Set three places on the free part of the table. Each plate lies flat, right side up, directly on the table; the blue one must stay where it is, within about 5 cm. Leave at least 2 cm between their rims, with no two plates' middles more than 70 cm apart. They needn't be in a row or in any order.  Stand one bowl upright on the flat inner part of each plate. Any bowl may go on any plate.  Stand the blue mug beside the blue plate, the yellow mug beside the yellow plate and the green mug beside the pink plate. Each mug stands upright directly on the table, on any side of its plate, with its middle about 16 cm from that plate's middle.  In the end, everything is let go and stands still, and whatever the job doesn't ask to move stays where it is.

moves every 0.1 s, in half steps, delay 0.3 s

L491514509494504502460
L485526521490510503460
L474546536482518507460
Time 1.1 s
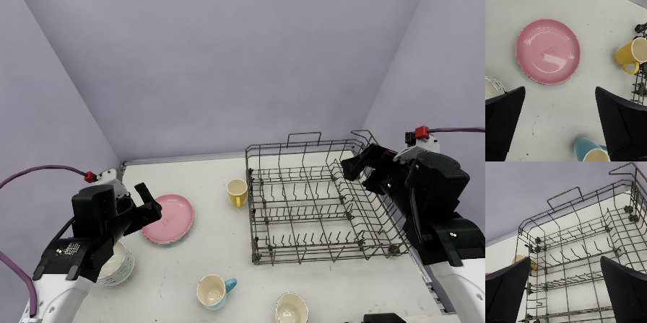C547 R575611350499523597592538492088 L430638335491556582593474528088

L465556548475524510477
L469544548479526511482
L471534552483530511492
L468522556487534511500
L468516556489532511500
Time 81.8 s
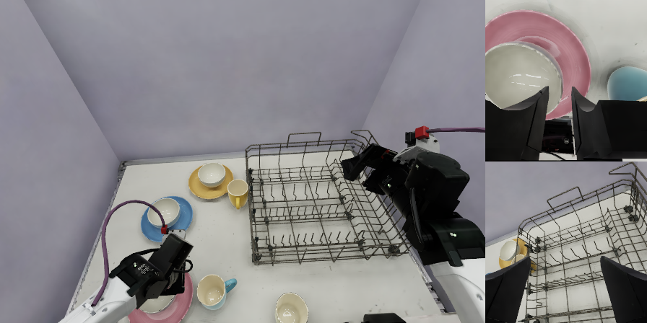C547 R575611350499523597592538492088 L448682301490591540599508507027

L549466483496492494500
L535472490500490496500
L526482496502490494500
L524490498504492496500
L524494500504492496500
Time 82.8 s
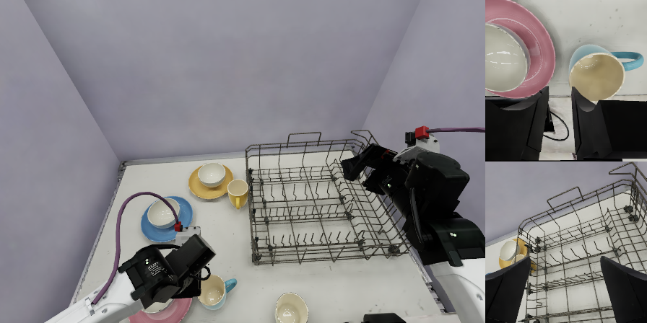C547 R575611350499523597592538492088 L463670296498592539600501505028

L523496510508496495500
L519494511508496495500
L513492513508496495500
L509492513506496496500
L507492512506496498500
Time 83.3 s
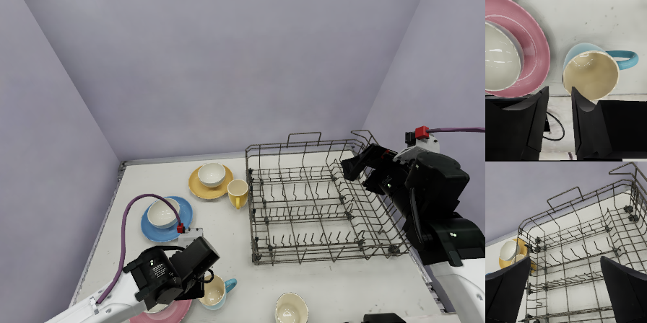C547 R575611350499523597592538492088 L465670295499592539600499506028

L505494510506496498500
L505494510506498498500
L505492508
L506494506
L504494504
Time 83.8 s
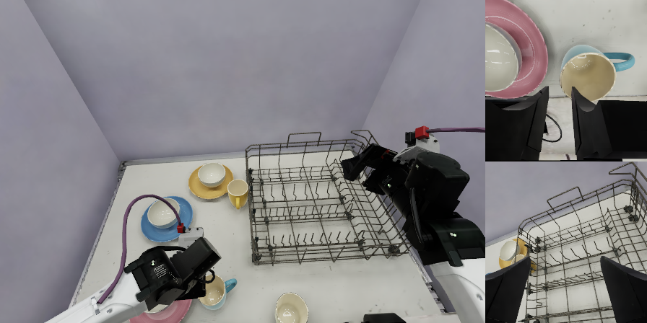C547 R575611350499523597592538492088 L466670296499592540600499507028

L504494502
L502496500
hold
hold
hold
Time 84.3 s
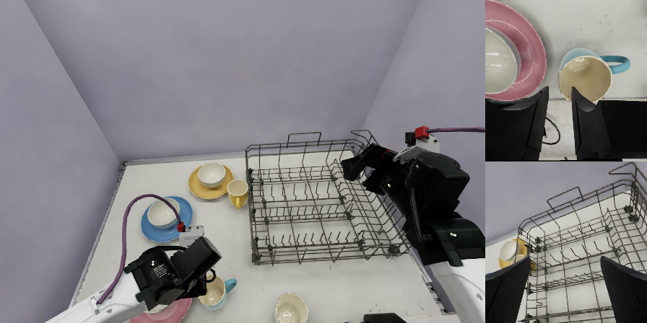C547 R575611350499523597592538492088 L466669297499591542600498507028

L498516496
L499532492
L499554492
L493576488
L491572489
L494558496
L498536500500498498472
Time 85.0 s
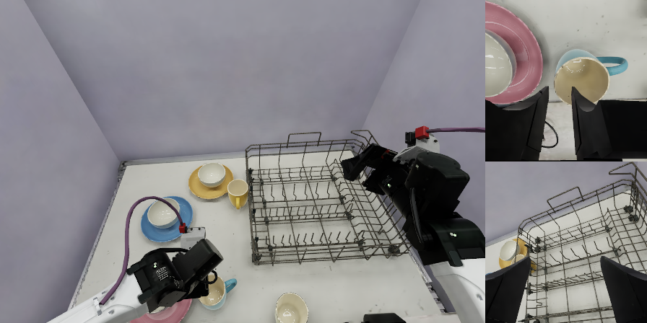C547 R575611350499523597592538492088 L467672297500590543600497507028

L496526498500498500472
L492522496498498502482
L490520493
L492518494
L492518494
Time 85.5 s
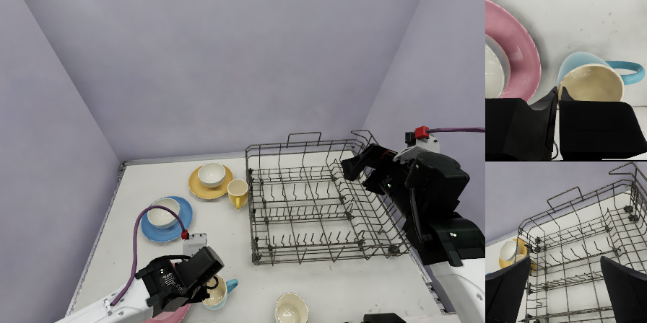C547 R575611350499523597592538492088 L467679297500590543600497507005

L492506494
L492492494
L492476494
L492460494
L492452494
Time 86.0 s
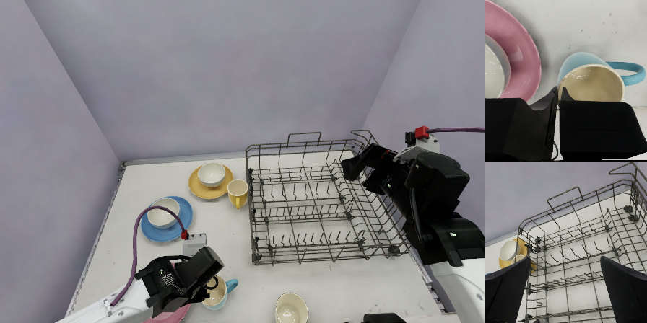C547 R575611350499523597592538492088 L467679297500590543600496507005

L500448498
L504458502
L504468500
L502476500
L504476502
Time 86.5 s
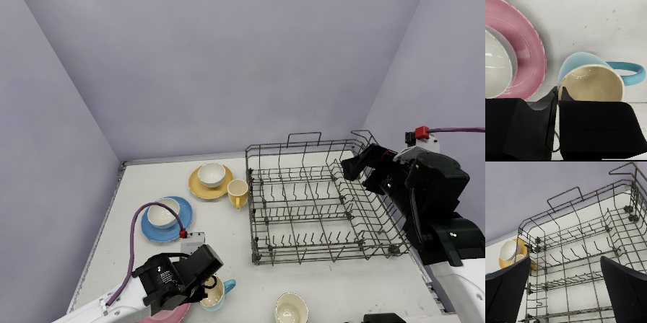C547 R575611350499523597592538492088 L466676296498591542600499507005

L508476504
L508476504502500494496
L508478504502500494496
L506488502
L502494498
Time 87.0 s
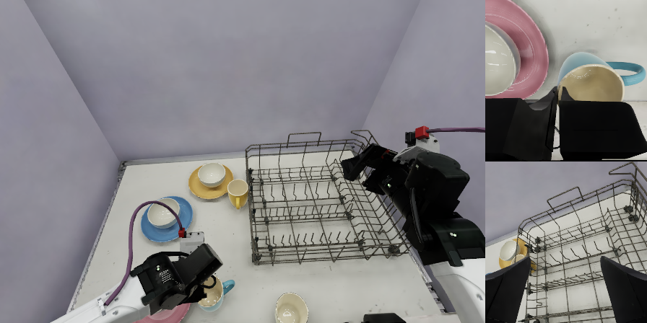C547 R575611350499523597592538492088 L465674295497591541600500507005

hold
hold
hold
hold
hold
